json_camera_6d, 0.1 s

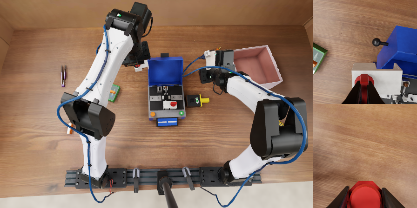R 221 -149 817, -15 -29 95, 97 -21 9, 34. L -75 -162 681, -2 15 99, 98 -21 5, 7. Camera 787, 0 -31 -95
{"right": {"position": [0.221, -0.149, 0.817], "rotation": [-0.172, -0.934, -0.312, 0.973, -0.211, 0.093], "gripper": 0.034}, "left": {"position": [-0.075, -0.162, 0.681], "rotation": [-0.216, -0.966, 0.142, 0.976, -0.211, 0.048], "gripper": 0.007}}

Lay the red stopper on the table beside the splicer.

{"right": {"position": [0.213, -0.106, 0.767], "rotation": [0.078, -0.990, -0.115, 0.997, 0.081, -0.017], "gripper": 0.028}, "left": {"position": [-0.150, -0.203, 0.706], "rotation": [-0.264, -0.956, 0.127, 0.964, -0.257, 0.075], "gripper": 0.000}}
